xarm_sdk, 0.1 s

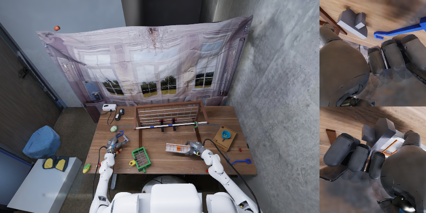R 432 -154 131, -7 34 -94, -98 14 12, 61, tips -58 -134 232, -57 -213 233, -17 -147 130, 6 -146 128, 25 -145 122. L 577 409 61, 40 -44 -81, 74 67 0, 92, tips -93 115 217, -96 225 214, -37 148 124, -17 150 124, 3 154 118. Camera -89 39 1346, 63 2 -77, 0 -100 -3
right.set_servo_cartesian([431.9, -154.3, 131.4, 172.6, 19.1, -100.8])
right.set_gripper_position(546)
right.move_thumb(-57.9, -134.4, 231.8)
right.move_index(-57.0, -213.1, 233.0)
right.move_middle(-17.1, -147.4, 129.8)
right.move_ring(6.1, -146.4, 127.9)
right.move_little(24.9, -144.7, 121.9)
left.set_servo_cartesian([576.6, 408.8, 61.3, 179.9, 36.3, 131.9])
left.set_gripper_position(830)
left.move_thumb(-92.8, 114.6, 216.8)
left.move_index(-95.7, 225.2, 214.1)
left.move_middle(-36.6, 148.3, 124.4)
left.move_ring(-17.0, 150.3, 123.7)
left.move_little(2.9, 154.2, 117.8)

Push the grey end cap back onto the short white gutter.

right.set_servo_cartesian([432.0, -154.5, 131.5, 172.5, 19.1, -100.8])
right.set_gripper_position(169)
right.move_thumb(-58.1, -134.0, 231.8)
right.move_index(-56.9, -212.9, 233.0)
left.set_servo_cartesian([584.6, 400.2, 42.3, 180.0, 36.3, 131.7])
left.set_gripper_position(850)
left.move_thumb(-92.7, 114.8, 216.9)
left.move_index(-95.6, 224.9, 214.3)
left.move_ring(-17.1, 150.4, 123.5)
